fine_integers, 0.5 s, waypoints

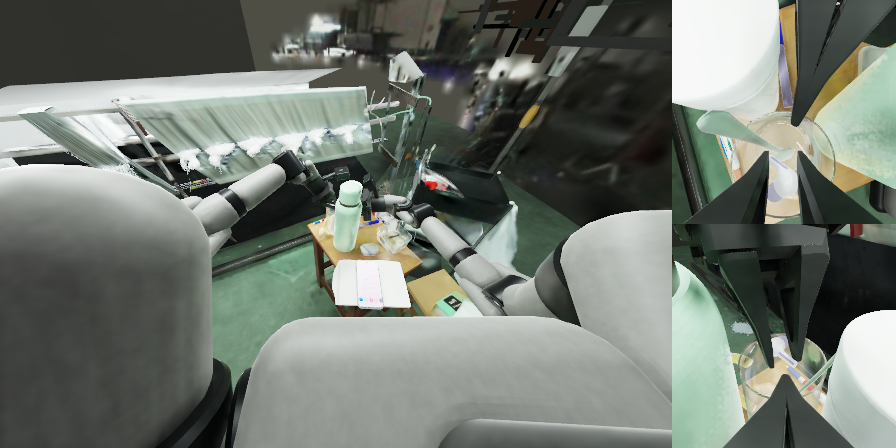R 577 8 130, 18 96 -21, 98 -18 2, 0. L 582 49 129, 8 -55 -83, -99 -14 0, 18. Base. Camera 63 57 556, 70 -2 -71, -1 -100 2
57702,822,12991,-15051,-12732,-12311,0,58175,4876,12928,20312,-17560,6188,1839,0,0,0

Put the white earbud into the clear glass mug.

57604,754,12589,-15253,-12644,-12160,0,58130,4840,12274,20350,-17572,6257,2895,0,0,14
